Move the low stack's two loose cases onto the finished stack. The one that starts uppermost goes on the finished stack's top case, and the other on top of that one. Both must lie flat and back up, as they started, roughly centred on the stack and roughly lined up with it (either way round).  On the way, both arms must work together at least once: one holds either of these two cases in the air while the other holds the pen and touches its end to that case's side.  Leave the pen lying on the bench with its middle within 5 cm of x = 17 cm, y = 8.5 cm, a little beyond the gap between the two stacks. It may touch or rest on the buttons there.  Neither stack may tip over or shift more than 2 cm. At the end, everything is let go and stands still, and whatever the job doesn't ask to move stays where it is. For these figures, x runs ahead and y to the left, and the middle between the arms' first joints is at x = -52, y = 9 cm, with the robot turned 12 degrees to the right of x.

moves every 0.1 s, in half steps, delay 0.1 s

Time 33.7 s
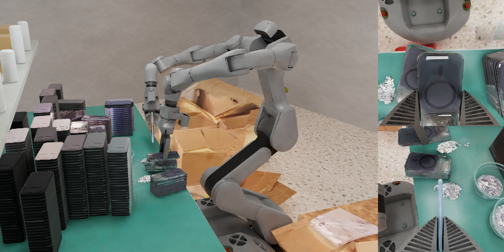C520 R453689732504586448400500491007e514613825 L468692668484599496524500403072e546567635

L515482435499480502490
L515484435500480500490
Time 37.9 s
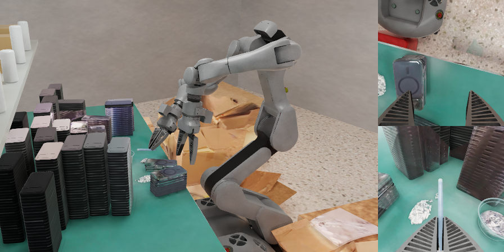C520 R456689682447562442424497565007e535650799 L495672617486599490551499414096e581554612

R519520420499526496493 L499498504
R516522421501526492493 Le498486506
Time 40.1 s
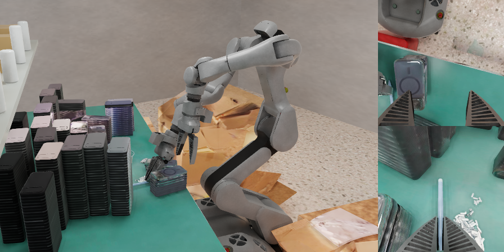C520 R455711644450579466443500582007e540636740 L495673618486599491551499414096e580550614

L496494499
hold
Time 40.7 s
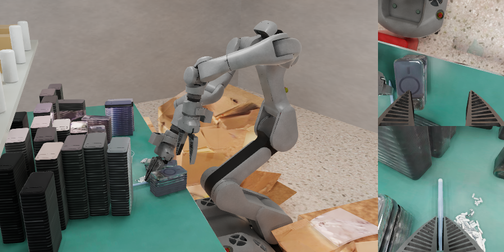C520 R455711644450579465443500582007e539636739 L495672618486599490551499414096e580549614

R500500500501500498516
R500500500501500498516
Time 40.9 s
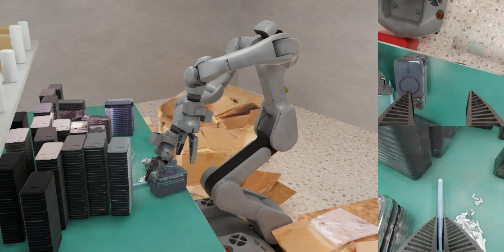C520 R455711644450579466443500582008e539636739 L495672618486599491551499414096e580549614

R503500499500500500513
hold
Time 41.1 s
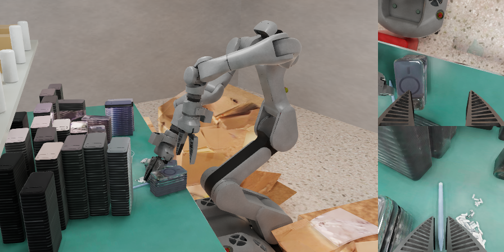C520 R454711643450579466443500582020e539635739 L495672618486599491551499414096e579549614

R501502503
R501504503
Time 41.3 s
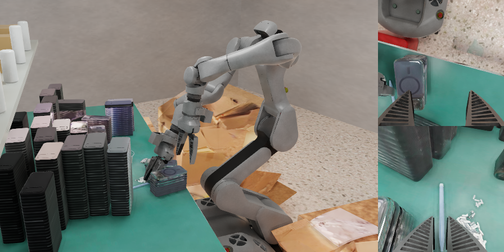C520 R454711643450579465443500582021e539635739 L495672618486599491551499414096e579549614

R501504503
R510488508
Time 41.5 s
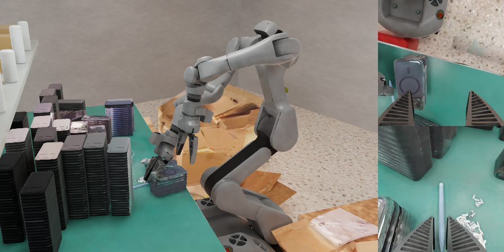C520 R455711643450579465443500582021e539636739 L495672618486599491551499414096e579549614

R519472513
R525454520
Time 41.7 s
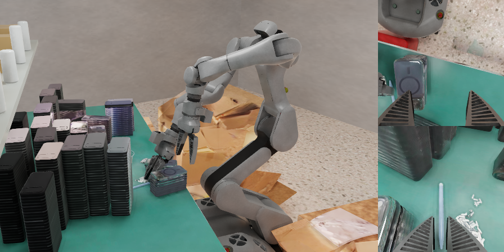C520 R455709644450579466443500582021e540636740 L495672618486599491551499414096e579549614

R530444524
R525432524
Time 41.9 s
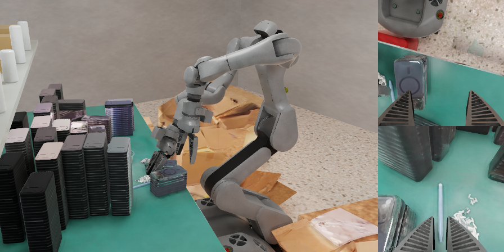C520 R458703646450579466443499582021e542638741 L495672618486599491551499414096e579549614

R524424522
R517424517
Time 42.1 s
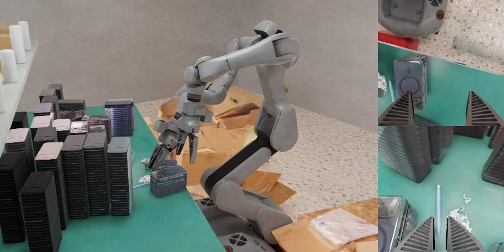C520 R459696649449579466444499583021e544639740 L495672618486599491551499414096e579549614

R516432510
R517464500
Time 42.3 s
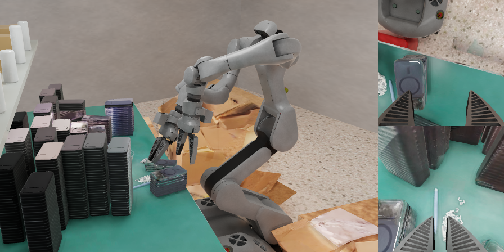C520 R460689652449579466444499583021e547637737 L495672618486599491551499414096e579549614

R514488492
hold
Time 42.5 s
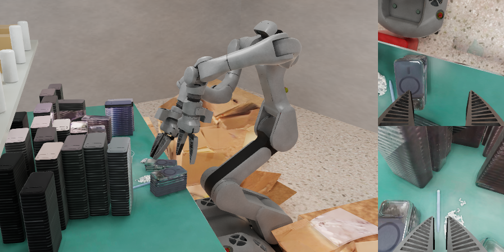C520 R462685651450579465443500582021e549636735 L495672618486599491551499414096e579549614

hold
R499502504
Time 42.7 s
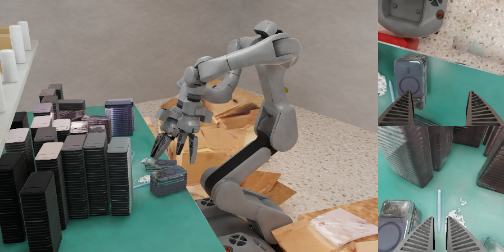C520 R462685651450579465443500582021e549636735 L495672618486599491551499414096e579549614

R499502504
hold
hold
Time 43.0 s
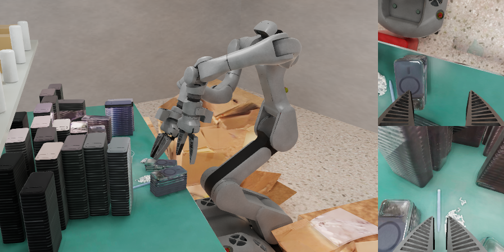C520 R462686651450579465443500582021e549636735 L495672618486599491551499414096e579549614

hold
hold
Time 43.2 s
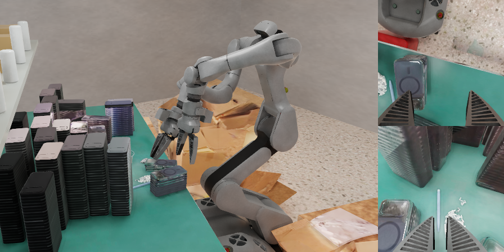C520 R462686651450579465443500582021e549636735 L495672618486599491551499414096e579549614

hold
hold
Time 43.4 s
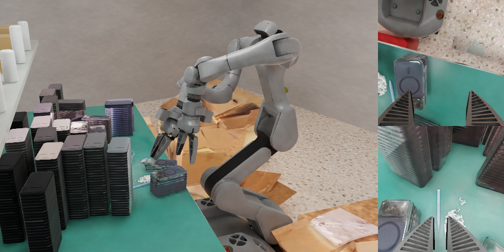C520 R462686651450579465443500582021e549636735 L495672618486599491551499414096e579549614

hold
hold
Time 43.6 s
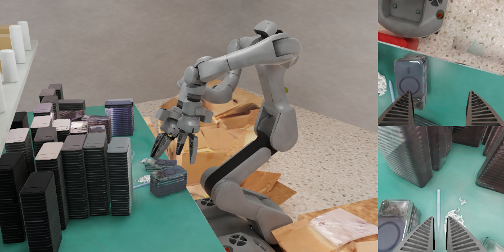C520 R462686651450579465443500582021e549636735 L495672618486599491551499414096e579549614

hold
hold
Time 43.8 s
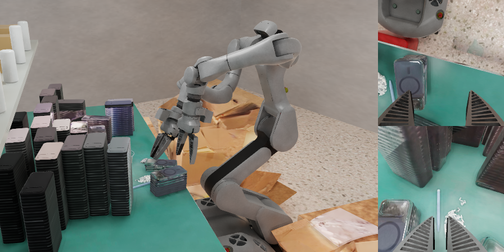C520 R462686651450579465443500582021e549636735 L495672618486599491551499414096e579549614

hold
hold
